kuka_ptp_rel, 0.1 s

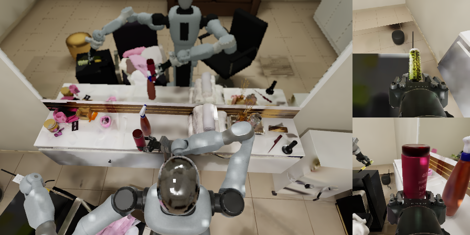R joints -152 -74 96 113 94 -1 21, 381 262 128, 29 87 -39, 95 -31 0, 62. L joints 145 -40 -105 -83 -115 39 -40, 122 902 15, 19 56 -81, 95 -30 2, 42. Camera -175 -5 1260, 56 3 -83, 5 -100 -1

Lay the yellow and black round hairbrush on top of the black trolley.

R: GRIP(20.5)
L: PTP_REL {A1 -0.12, A2 0.98, A3 3.09, A4 4.46, A5 1.93, A6 -1.10, A7 5.12}
L: GRIP(0.0)
